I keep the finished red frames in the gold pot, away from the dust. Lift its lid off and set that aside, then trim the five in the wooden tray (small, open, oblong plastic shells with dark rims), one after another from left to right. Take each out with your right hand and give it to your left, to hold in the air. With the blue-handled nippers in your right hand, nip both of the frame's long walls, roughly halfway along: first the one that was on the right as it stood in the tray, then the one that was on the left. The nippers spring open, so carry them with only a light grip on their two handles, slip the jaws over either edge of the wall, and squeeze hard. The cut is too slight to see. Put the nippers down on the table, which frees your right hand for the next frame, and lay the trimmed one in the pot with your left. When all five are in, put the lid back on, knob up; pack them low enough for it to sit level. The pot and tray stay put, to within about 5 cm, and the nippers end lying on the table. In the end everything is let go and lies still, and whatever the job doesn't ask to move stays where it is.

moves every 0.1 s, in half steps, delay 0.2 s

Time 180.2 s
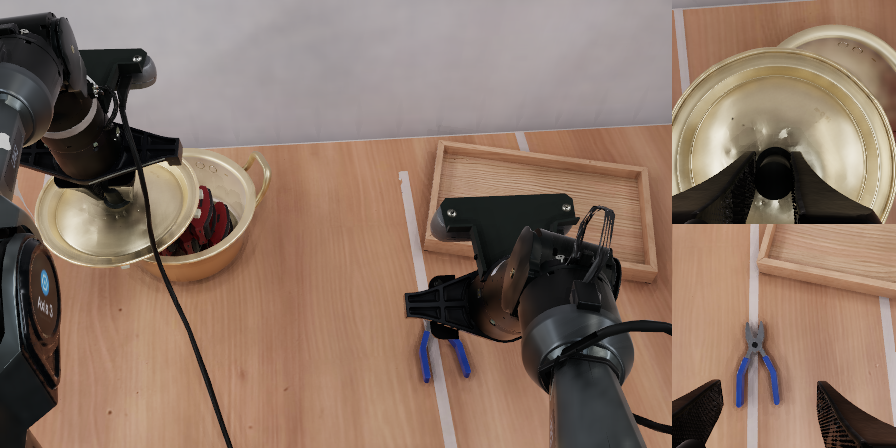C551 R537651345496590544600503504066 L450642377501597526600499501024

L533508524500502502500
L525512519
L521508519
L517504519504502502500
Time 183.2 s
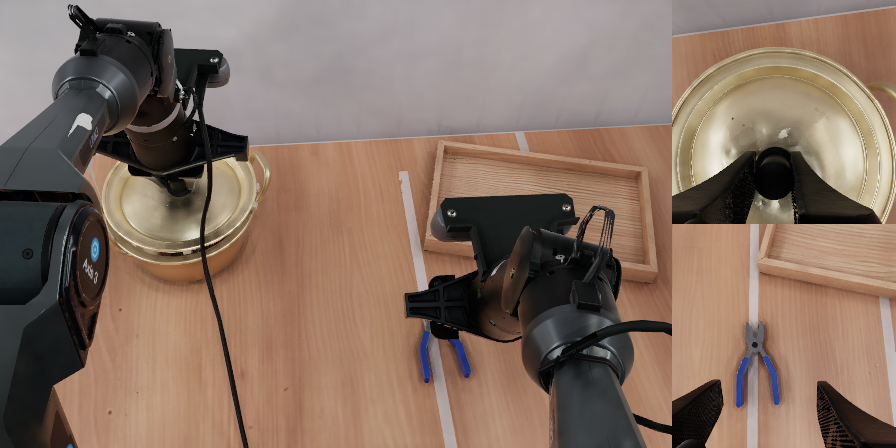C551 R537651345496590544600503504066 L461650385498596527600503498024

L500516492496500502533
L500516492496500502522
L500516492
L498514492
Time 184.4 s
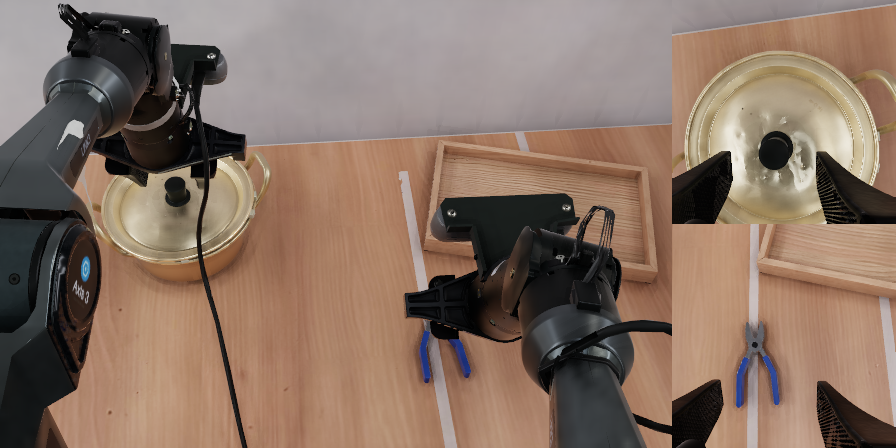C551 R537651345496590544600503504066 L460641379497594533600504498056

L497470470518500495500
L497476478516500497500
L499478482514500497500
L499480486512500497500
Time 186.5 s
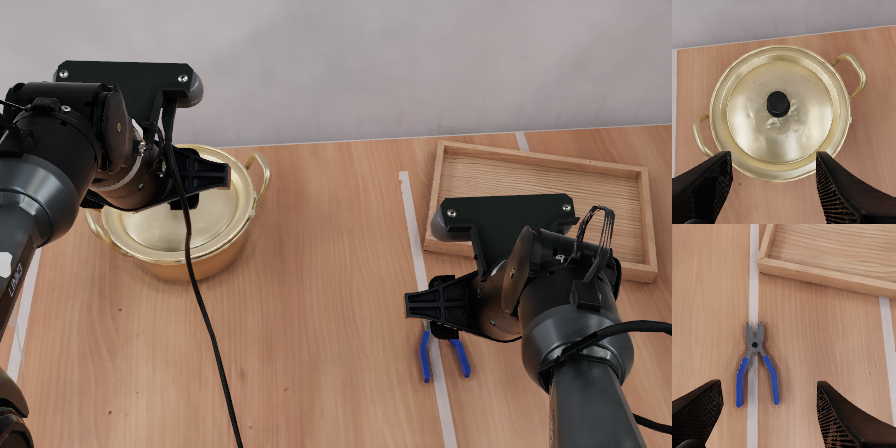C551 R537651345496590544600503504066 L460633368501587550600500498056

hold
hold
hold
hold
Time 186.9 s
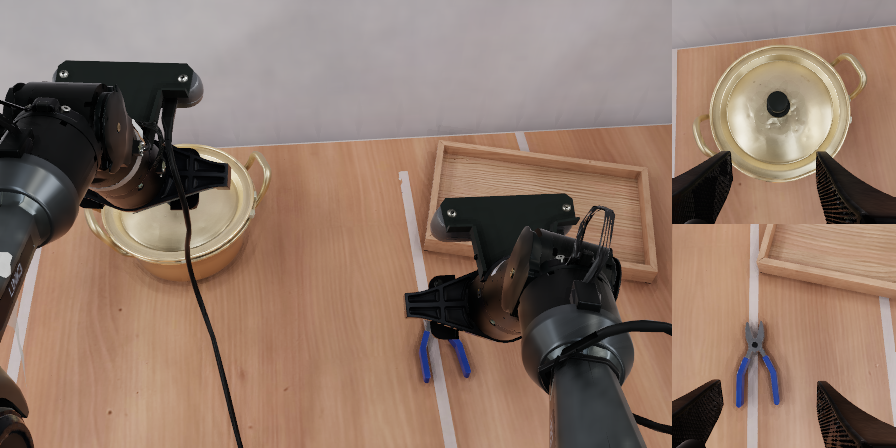C551 R537651345496590544600503504066 L460633368501587550600500498056

hold
hold
hold
hold
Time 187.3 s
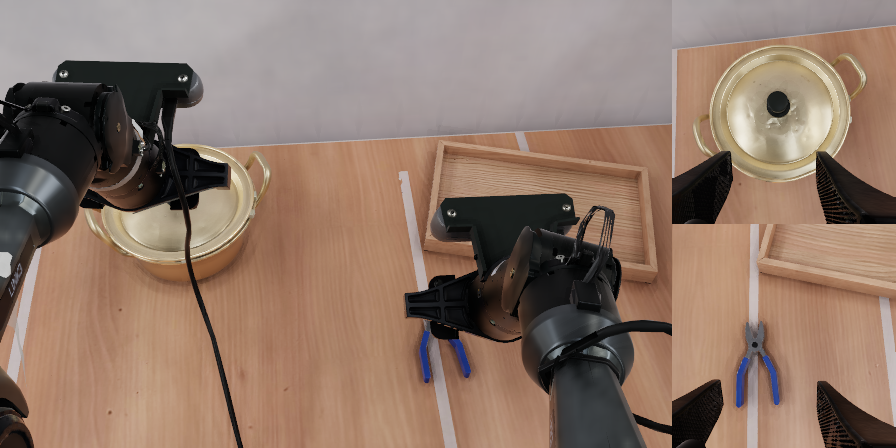C551 R537651345496590544600503504066 L460633368501587550600500498056

done
